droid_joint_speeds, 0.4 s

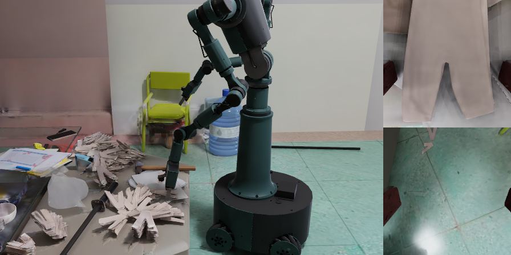R joints 119 -89 73 75 -9 -51 -157, 576 -406 195, 52 -1 -85, -2 -100 0, 86. L joints -84 -100 95 -78 24 41 -37, 349 406 25, 18 7 -98, 35 -94 0, 81. Base. Head 32 64. Camera -309 1950 942, 31 -89 -34, -94 -33 0

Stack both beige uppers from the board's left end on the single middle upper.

[0.00, 0.00, 0.00, 0.00, 0.00, 0.00, 0.00, 0.00, 0.00, 0.00, 0.00, 0.00, 0.00, 0.00, 0.00, 0.24, 0.000, 0.000, 0.000, 0.00, 0.00]
